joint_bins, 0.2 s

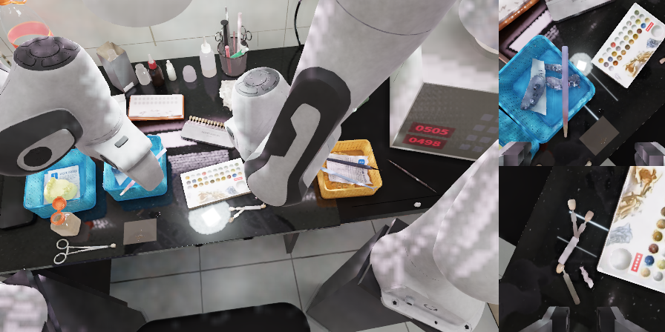R joints -5 9 8 -162 0 166 -23, 220 -135 65, -8 -6 -99, 89 45 -10, 20. L joints 7 -13 7 -166 3 153 39, 229 135 164, -1 0 -100, -70 -72 1, 77. Camera -110 -60 728, 48 -6 -88, -14 -99 -1

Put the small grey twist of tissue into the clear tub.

126 130 132 129 130 130 121 74 128 128 128 128 128 128 128 255
